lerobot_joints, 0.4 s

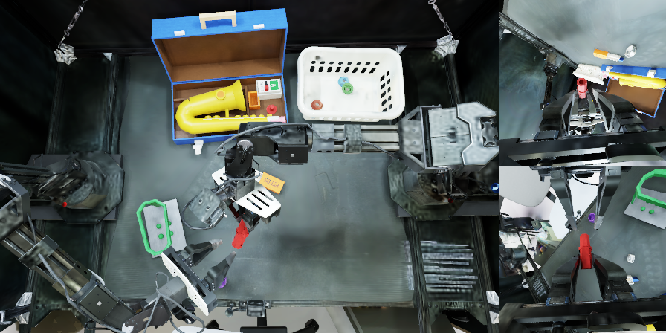R joints -4 24 -20 39 84 -48, -113 17 203, -61 6 -79, 59 69 -41, 21. L joints -49 11 17 66 73 39, -165 61 197, 53 -71 -46, 59 70 -40, 36. Camera -136 -5 860, 22 2 -98, -1 -100 -2
{"right_j1.pos": -3.6, "right_j2.pos": 24.1, "right_j3.pos": -20.4, "right_j4.pos": 38.8, "right_j5.pos": 84.5, "right_j6.pos": -48.3, "right_grip.pos": 35, "left_j1.pos": -48.5, "left_j2.pos": 11.2, "left_j3.pos": 17.1, "left_j4.pos": 66.2, "left_j5.pos": 73.4, "left_j6.pos": 39.1, "left_grip.pos": 59}

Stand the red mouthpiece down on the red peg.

{"right_j1.pos": -3.6, "right_j2.pos": 24.1, "right_j3.pos": -20.4, "right_j4.pos": 38.8, "right_j5.pos": 84.5, "right_j6.pos": -48.3, "right_grip.pos": 0, "left_j1.pos": -50.8, "left_j2.pos": 10.1, "left_j3.pos": 16.2, "left_j4.pos": 65.2, "left_j5.pos": 75.7, "left_j6.pos": 39.9, "left_grip.pos": 61}
